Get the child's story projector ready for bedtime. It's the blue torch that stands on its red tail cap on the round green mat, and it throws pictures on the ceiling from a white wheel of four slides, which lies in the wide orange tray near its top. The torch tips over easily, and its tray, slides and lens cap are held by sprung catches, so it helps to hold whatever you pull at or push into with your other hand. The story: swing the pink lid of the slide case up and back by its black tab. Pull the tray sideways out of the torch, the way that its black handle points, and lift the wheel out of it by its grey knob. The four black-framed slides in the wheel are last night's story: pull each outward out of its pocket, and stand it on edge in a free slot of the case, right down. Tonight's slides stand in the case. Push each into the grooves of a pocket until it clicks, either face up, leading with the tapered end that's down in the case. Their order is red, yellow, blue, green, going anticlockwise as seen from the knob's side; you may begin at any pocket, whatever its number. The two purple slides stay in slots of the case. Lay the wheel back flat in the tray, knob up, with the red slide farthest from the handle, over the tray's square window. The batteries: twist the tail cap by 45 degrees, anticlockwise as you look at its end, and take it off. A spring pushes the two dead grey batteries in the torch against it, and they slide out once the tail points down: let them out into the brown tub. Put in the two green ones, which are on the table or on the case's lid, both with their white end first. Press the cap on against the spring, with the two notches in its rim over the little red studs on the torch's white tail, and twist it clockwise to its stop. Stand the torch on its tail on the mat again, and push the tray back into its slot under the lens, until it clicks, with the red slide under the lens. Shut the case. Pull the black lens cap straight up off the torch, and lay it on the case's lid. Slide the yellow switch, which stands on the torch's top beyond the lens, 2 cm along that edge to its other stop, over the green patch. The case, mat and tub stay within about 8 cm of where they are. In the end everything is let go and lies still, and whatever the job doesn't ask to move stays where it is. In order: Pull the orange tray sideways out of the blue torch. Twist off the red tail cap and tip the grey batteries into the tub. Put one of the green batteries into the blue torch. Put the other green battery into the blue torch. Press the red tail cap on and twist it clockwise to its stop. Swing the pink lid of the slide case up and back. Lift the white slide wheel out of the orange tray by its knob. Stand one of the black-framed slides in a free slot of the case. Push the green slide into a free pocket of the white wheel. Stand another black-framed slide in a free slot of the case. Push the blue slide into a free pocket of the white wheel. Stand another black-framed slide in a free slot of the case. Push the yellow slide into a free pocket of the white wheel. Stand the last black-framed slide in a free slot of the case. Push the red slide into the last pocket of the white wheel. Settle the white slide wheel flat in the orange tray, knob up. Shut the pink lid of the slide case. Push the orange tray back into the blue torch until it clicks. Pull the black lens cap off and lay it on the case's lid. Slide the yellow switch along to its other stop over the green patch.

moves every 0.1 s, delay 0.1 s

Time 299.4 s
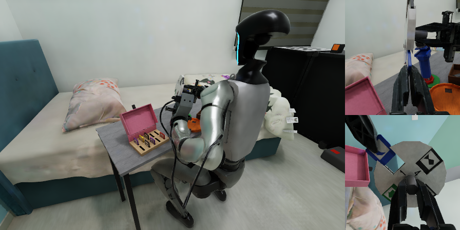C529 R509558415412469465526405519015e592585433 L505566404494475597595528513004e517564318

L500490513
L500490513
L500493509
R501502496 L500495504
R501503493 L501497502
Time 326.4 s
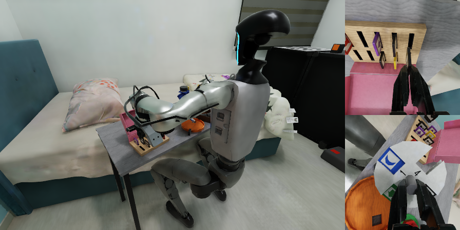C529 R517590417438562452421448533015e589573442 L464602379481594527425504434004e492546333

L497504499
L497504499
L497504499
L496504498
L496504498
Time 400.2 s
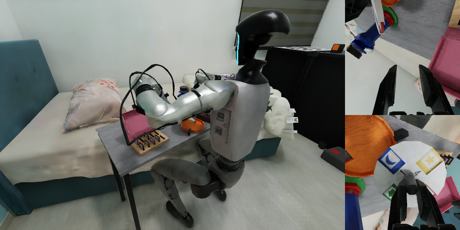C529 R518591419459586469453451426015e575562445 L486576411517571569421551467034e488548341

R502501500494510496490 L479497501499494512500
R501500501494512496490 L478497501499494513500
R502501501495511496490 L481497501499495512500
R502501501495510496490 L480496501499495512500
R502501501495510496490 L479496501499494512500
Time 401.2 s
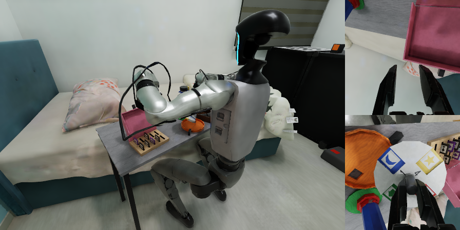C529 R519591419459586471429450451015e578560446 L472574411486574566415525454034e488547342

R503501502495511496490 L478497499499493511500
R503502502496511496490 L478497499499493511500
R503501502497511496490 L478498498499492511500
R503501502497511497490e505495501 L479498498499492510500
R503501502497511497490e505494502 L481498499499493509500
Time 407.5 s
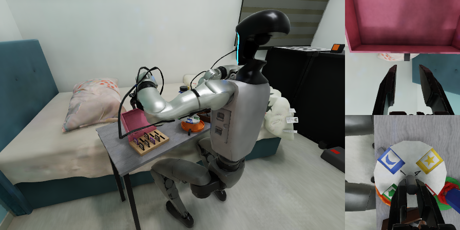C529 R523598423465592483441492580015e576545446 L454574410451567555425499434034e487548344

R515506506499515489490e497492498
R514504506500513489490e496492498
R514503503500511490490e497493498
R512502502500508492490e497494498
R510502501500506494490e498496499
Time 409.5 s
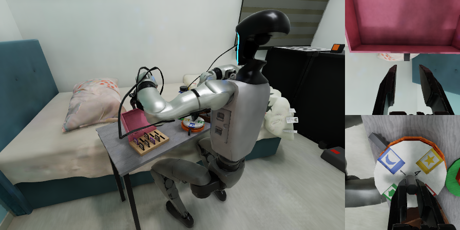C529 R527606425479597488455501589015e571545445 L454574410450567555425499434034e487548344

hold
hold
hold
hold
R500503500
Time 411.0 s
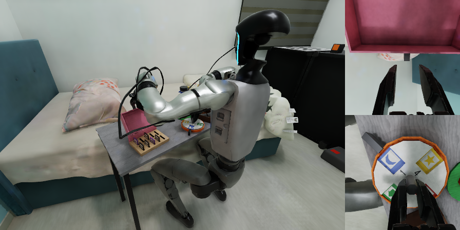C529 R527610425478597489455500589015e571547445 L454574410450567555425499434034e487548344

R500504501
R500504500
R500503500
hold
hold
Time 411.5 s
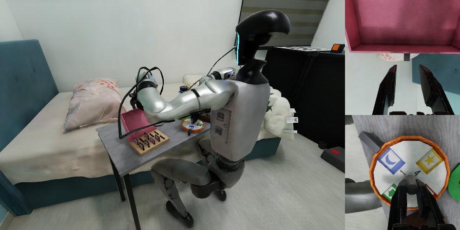C529 R527611426478597489455500589015e571548445 L454574410450567555425499434034e487548344

hold
hold
R500501499499500500521
R500501500499500500521
R501501499499500499517
hold
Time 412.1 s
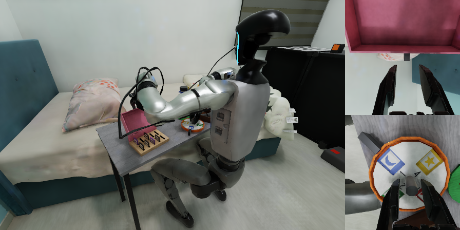C529 R526611426478597488455500589034e571548445 L454574410450567555425499434034e487548344

hold
hold
hold
R501493500
R501487500
R500483499
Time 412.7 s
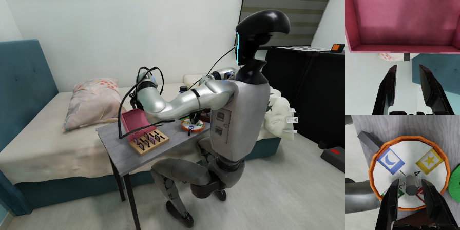C529 R526610426478597489455500589034e571547445 L454574410450567555425499434034e487548344

R500482499
R501484498
R499484499498502505540
R498484498496502509540
R495489498493504515528
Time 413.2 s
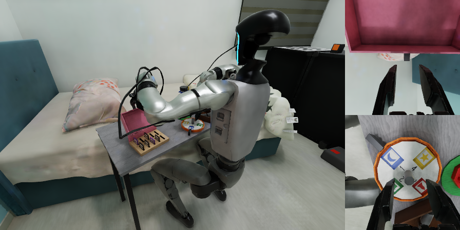C529 R527603426475596488456500590067e574545446 L454574410450567555425499434034e487548344

R492496497492505518509
R491499498492507520500
R489497500495507522500
R490496502496509522500
R491495503497509522500
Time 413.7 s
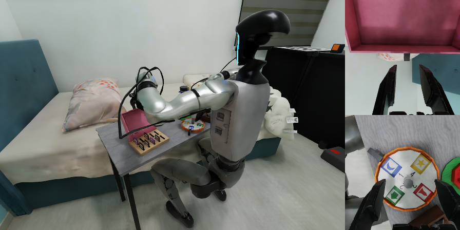C529 R525604426449584482468501595075e587551447 L454574410450567555425499434034e487548344

R493494505498510522500
R494492506499511522500
R495491506501512521500
R496490507501513521500
R498489509502513520500
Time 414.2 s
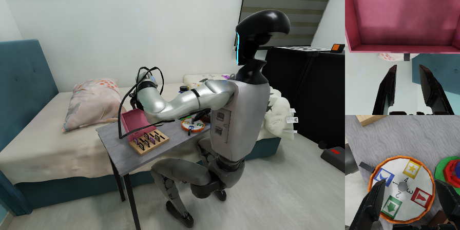C529 R524604429425566492487497599075e598557445 L454574410450567555425499434034e487548344

R500489511502514520500
R500488512503514519500
R501488512502515519500
R501487513503514518500
R502487514502514516500
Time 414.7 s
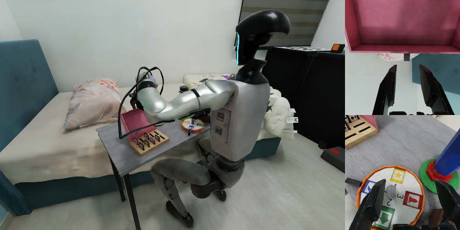C529 R524601434411544512511495599075e605562442 L454574410450567555425499434034e487548344

R501489512502510512500
R501491511502509510500
R501492510502508510500
R500492509502508510500
R500492508501506509500
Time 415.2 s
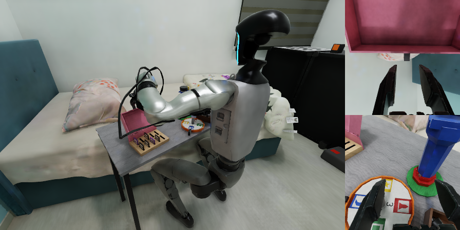C529 R525598440409530527527495596075e607566440 L454574410450567555425499434034e487548344

R499492507501505508500
R500493506501505507500
R499493505501505507500
R500494505501505507500
R500495504501504506500
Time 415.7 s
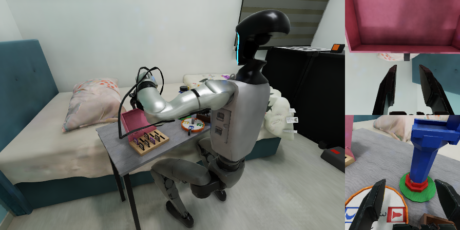C529 R524596444409521535535496594075e606568439 L454574410450567555425499434034e487548344

R500495504501503505500
R500495502500502504500
R500496502500502504500
R500496501500503504500
R500496502501503505500
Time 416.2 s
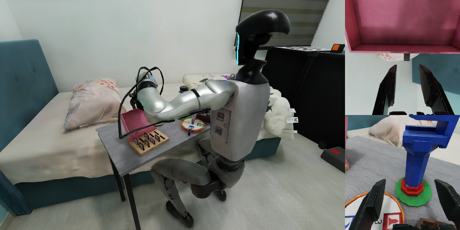C529 R524595446410515540540497592075e606570438 L454574410450567555425499434034e487548344

R500496502501503505500
R501496502501502504500
R501496502500502504500
R501496502500502504500
R500496502500503504500
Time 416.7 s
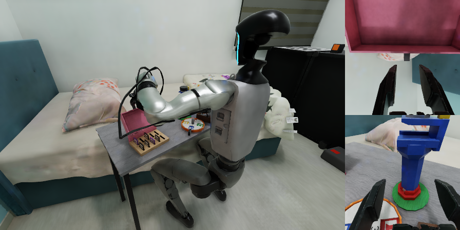C529 R524594448411510544544499590075e605572438 L454574410450567555425499434034e487548344

R500496502501503504500
R500497501501503504500
R501497500500501503500
R501497498
R501498498
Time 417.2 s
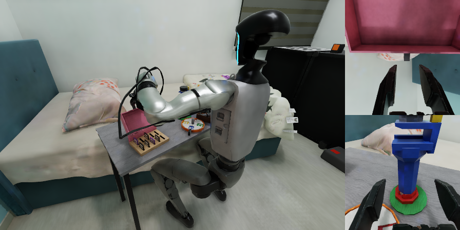C529 R524593449412506548548500588075e604573437 L454574410450567555425499434034e487548345

R501499498
R501499498
R501500498
R501500498
R501499498
R501499498
R501499497
R501499498
R501499498
R501499498
R501499498 L497503503e499502504
R501499498 L491510510e498507511
R501499498 L487517516e497511517
L488519513e498510516
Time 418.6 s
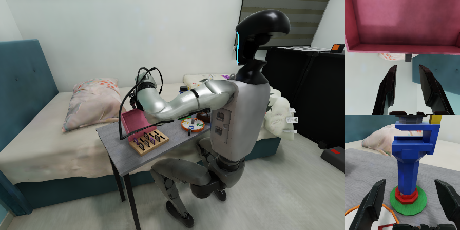C529 R524593449412506547547500588075e605573437 L452576413451566557425500434034e487549346

L492513506e499505508
L497506501
L500501502
L501500502
hold
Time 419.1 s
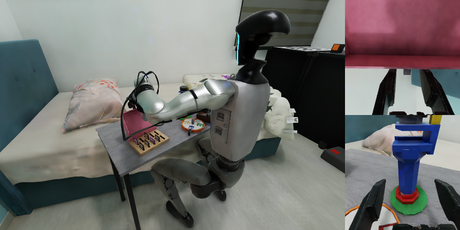C529 R524593449412506547547500588075e605573437 L450579414450567555425499433034e486551349

hold
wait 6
L500499501500500501495
L500499500500500500495
L500499500500500500495
L500500500500500500495
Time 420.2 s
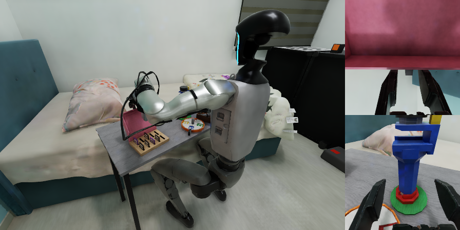C529 R524593449412506547547500588075e605573437 L450579415450567555425499434029e486551350

L500500500500500500495
L500500500500500500495
L500500500500500500495
L499500499500500500495
L500500500500500500495
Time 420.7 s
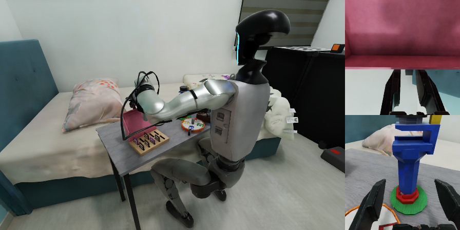C529 R524593449412506547547500588075e605573437 L450579415450567555425499434020e486551350

L500500499500500500495
L499500499500500500495
L500500500500500500495
L499500499500499500495
L499500499500499500495
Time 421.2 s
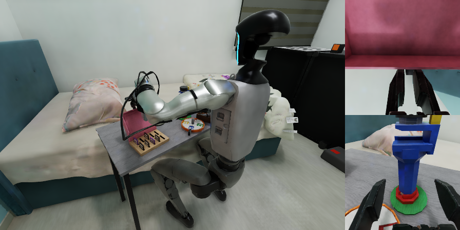C529 R524593449412506547547500588075e605573437 L450579415450567555425498434011e486551350

L500500499500500500495
L500500500500500499495
L500500500500500500495
L500500499500500500508
hold
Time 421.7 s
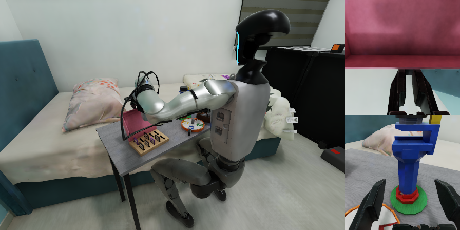C529 R524593449412506547547500588075e605573437 L450579415450567555425498434010e486551349

hold
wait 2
L504499495500500499500
L507498490499500498500
L510497487
L511498487497500498500
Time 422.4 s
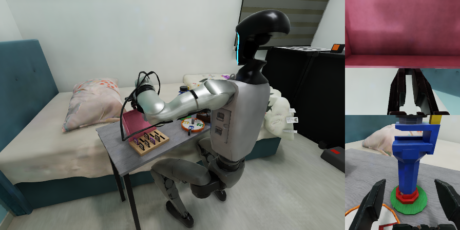C529 R524593449412506547547500588075e605573437 L452578413450567555425499434010e487551347

L512499486497500498500
L512501486497500498500
L513501486497500497500
L513502486497500497500
L514503485497501497500
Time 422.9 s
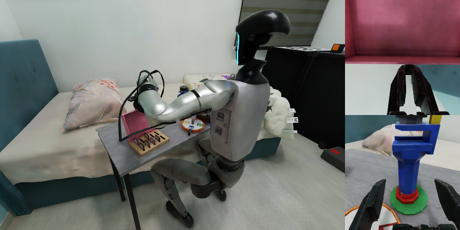C529 R524593449412506547547500588075e605573437 L456577407451569554426499433010e488549342

L514504486497501497500
L514504485497501497500
L513505486496501497500
L513506486496501497500
L513507486496500497500
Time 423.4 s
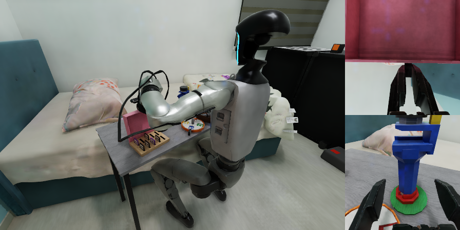C529 R524593449412506547547500588075e605573437 L461577402453571552425499433010e490548337

L514507485496500497500
L514508485496500497500
L514509485495501496500
L514511485494501495500
L514513484494501494500
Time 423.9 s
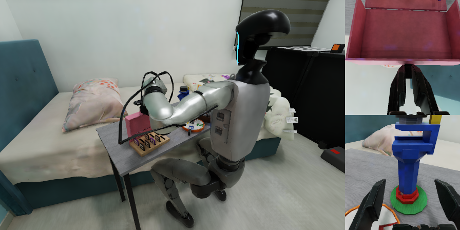C529 R524593449412506547547500588075e605573437 L465578397453573550426499433010e492547333

L514514484493501494500
L514515484493501493500
L515517483492501493500
L516519482491501492500
L516520482491501492500
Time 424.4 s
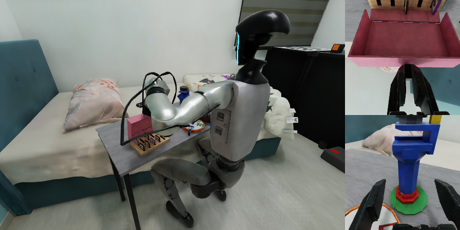C529 R524593449412506547547500588075e605573437 L469579393456577547426499433010e494547330

L516522482490501491500
L516523481490501491500
L517526480489501490500
L518527480489501490500
L518529480489501489500
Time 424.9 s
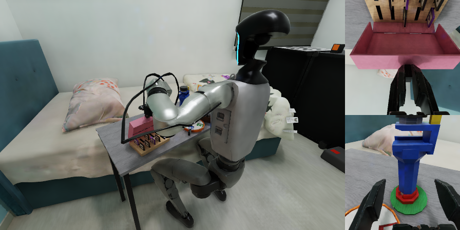C529 R524593449412506547547500588075e605573437 L472582390460581542425498434011e495546329

L500500500500500500500
L500500500500500500500
L497496502
L497499498
L498500499e500500500
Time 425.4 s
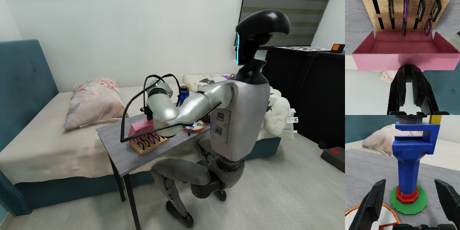C529 R524593449412506547547500588075e605573437 L474584389462583541424498435011e495546329

L499500500e500500500
L500500500500500500500e500500500
Le500500500
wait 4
L502504496498499499500
L506508493497500497500
L509512491495500496500
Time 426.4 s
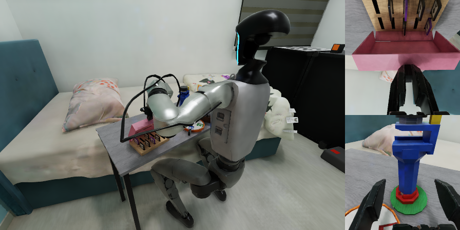C529 R524593449412506547547500588075e605573437 L474584389462583541424498435011e495546329

L509512491495500496500
L511515489494500495500
L512518488494500494500
L513520487493500493500
L511518489494500494500
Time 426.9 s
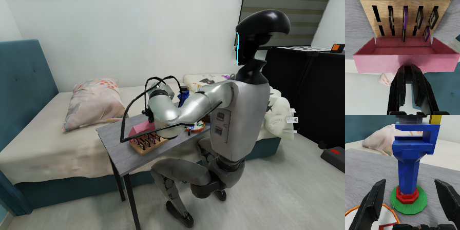C529 R524593449412506547547500588075e605573437 L476587386464586537425497434011e496547328

L510518489494500494500
L510519490495500494500
L510521489494500494500
L509518491495500495500
L508518492495500495500
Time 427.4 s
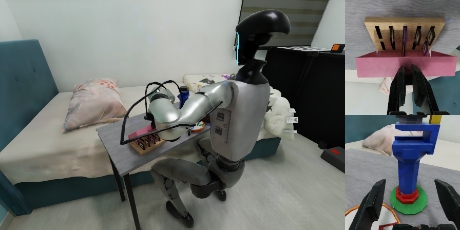C529 R524593449412506547547500588075e605573437 L479593384469590532424497435011e497548328

L508519492496500495500
L508521492496500495500
L507516494497500496500
L507517494496500496500
L506517495497500496500
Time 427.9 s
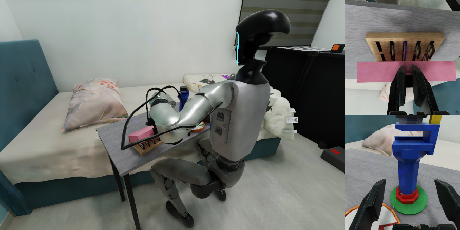C529 R524593449412506547547500588075e605573437 L481598382472592529424497435011e497551328

L506519494497500496500
L505517495497500497500
L505516495497500497500
L504515496497500497500
L504514496498500497500
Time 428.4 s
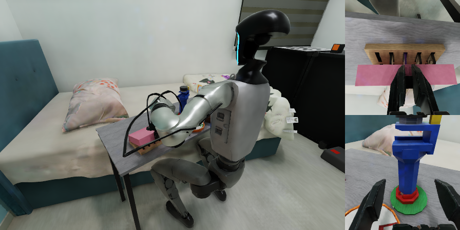C529 R524593449412506547547500588075e605573437 L482604381475593526424498434011e497554328

L504513497498500498500
L504512497
L504511497
L504510497498500498500
L504509498498500498500
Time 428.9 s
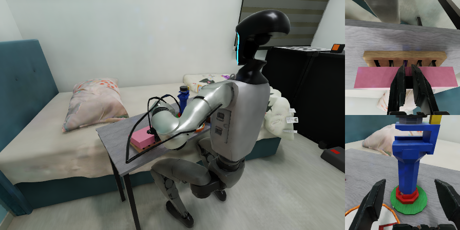C529 R524593449412506547547500588075e605573437 L482607380476594525424498435011e498556328

L503509498498500498500
L503509498
L503508498
L503507498
L503507498
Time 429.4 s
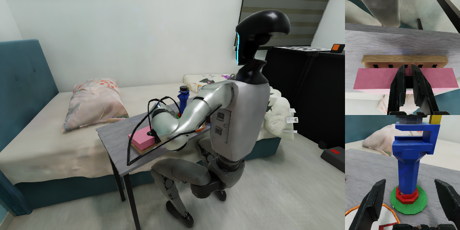C529 R524593449412506547547500588075e605573437 L482609380476594525425498434011e498557329

L503507498498500498500
L503507498
L504506498
L504506498
L504506498
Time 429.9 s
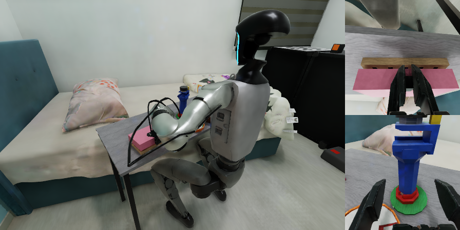C529 R524593449412506547547500588075e605573437 L482611380477594524425498434011e498558329

L504507498
L503507498
L503507498
L503506498
L503506498
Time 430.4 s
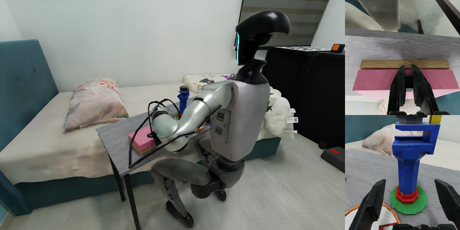C529 R524593449412506547547500588075e605573437 L482612380477594524425498434011e498559330

L503505498
L504505498
L504504498
L504504498
L504503498
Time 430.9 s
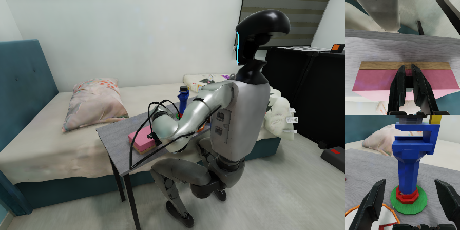C529 R524593449412506547547500588075e605573437 L482613380477594524425498434011e498559330

L504503498
L504503498
L504503498
L504503498
L504503498
L504503499
L503503499
L503502499
L502502499
L502502499
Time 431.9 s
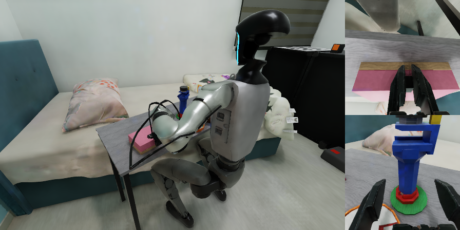C529 R524593449412506547547500588075e605573437 L482613380477594523425498434011e498559330

L502502499
L502501499
L502501499
L502501499
L502501499
L502501499
L502501499
L502501499
L502501499499500499520
L502501499499500499520
L500500500500500499512
L498499501
L498499501
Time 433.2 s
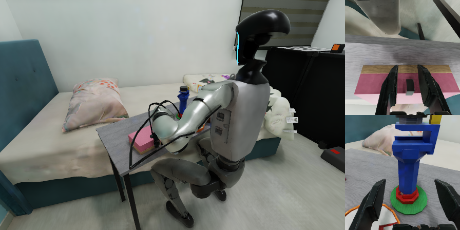C529 R524593449412506547547500588075e605573437 L483614380479595522424498435030e498559330

L498498501
L497498501
L499493500
L500487498
L502482498
L502480499501499501500
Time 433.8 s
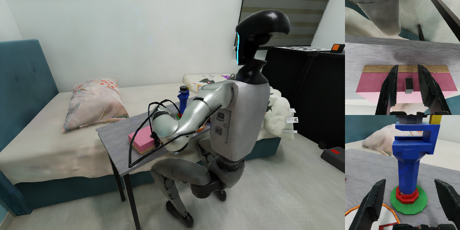C529 R524593449412506547547500588075e605573437 L484611378480596521424499435030e498557329

L501483501
L504484500502496496507
L506484499502493491507
L505488500501494493500
L505491502502491490500
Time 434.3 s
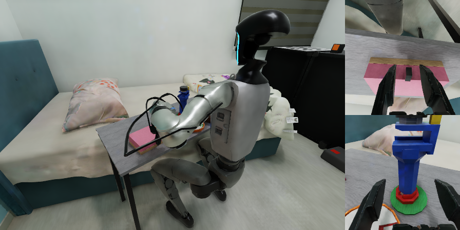C529 R524593449412506547547500588075e605573437 L487605377486597521428504431036e498553327

L507494502502488487500
L508493503502485484500
L509494504502484483500
L510495505502483483500
L510496505502483483500
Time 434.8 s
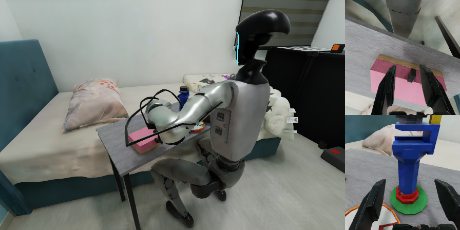C529 R524593449412506547547500588075e605573437 L491604378503597522445520419036e497550327

L509496506503483483500
L509496506503483483500
L509497506503483483500
L509497507503483483500
L509498508502483483500
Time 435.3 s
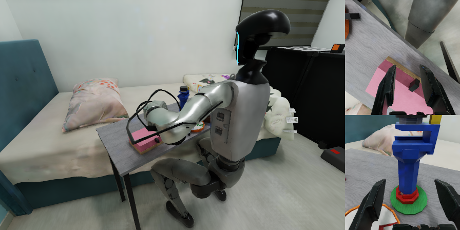C529 R524593449412506547547500588075e605573437 L496603381521593529473534410036e498551327

L509498508502483483500
L509499508502482483500
L508498509503482483500
L508499510503482483500
L508499510503482484500
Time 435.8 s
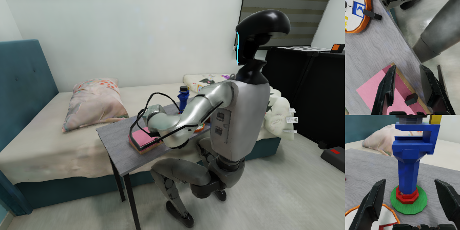C529 R524593449412506547547500588075e605573437 L501603384535585539506540408036e499553326

L509499509503482484500
L509499509502483484500
L510499511503484483500
L510500511503483483500
L510501510502483483500
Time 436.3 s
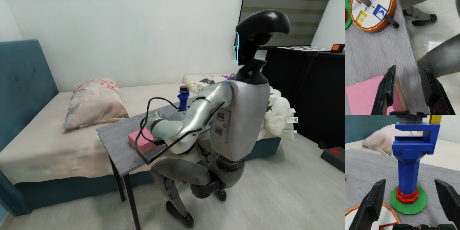C529 R524593449412506547547500588075e605573437 L505603388543574552538538416036e502557324

L510501510502483484500
L512501511502483484500
L513502511502483484500
L512503511501483485500
L511504510501484486500
